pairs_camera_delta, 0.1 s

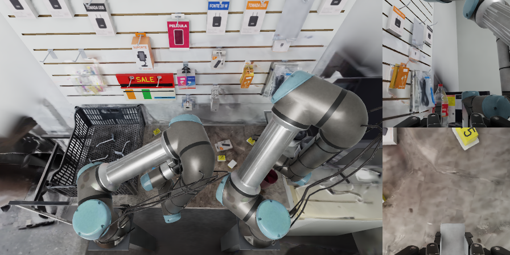R 399 202 1176, 0 55 83, 97 -19 13, 33. L 65 93 917, 86 -50 -4, 42 76 -50, 33. Camera 1162, 0 -55 -83

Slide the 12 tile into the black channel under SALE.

R: position x=-3 y=-1 z=+0 rotation rx=-0.4 ry=-0.8 rz=+0.0 grip=-33 | L: grip=-1
